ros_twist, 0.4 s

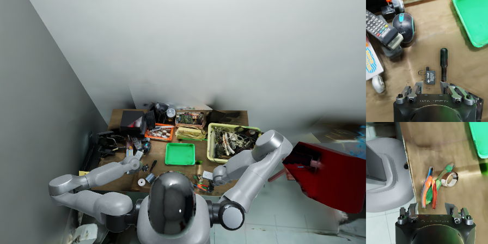R 222 -210 95, 4 12 -99, 97 -26 1, 60. L 355 232 61, 24 -11 -96, -39 -92 0, 38. Camera -91 -21 1475, 51 -1 -86, 0 -100 2

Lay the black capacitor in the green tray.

right_twist: {linear: {x: 0.000, y: 0.000, z: 0.000}, angular: {x: 0.00, y: 0.00, z: 0.00}}
right_gripper: {position: 0.059}
left_twist: {linear: {x: 0.024, y: -0.011, z: -0.080}, angular: {x: 0.00, y: 0.00, z: 0.00}}
left_gripper: {position: 0.038}
